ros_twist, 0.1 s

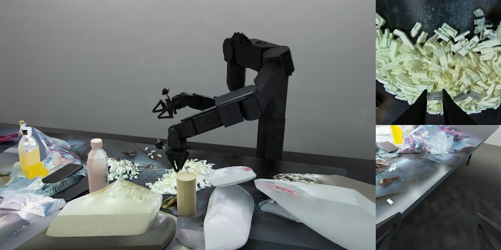R 437 -236 126, 92 -2 -39, -1 -100 2, 99. L 508 298 62, 0 -1 -100, -77 -64 0, 20. Camera 1005 1739 811, -33 -88 -34, -94 35 0

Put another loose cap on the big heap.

right_twist: {linear: {x: 0.000, y: 0.000, z: 0.000}, angular: {x: 0.00, y: 0.00, z: 0.00}}
right_gripper: {position: 0.099}
left_twist: {linear: {x: 0.003, y: -0.002, z: 0.014}, angular: {x: 0.01, y: -0.03, z: 0.06}}
left_gripper: {position: 0.035}
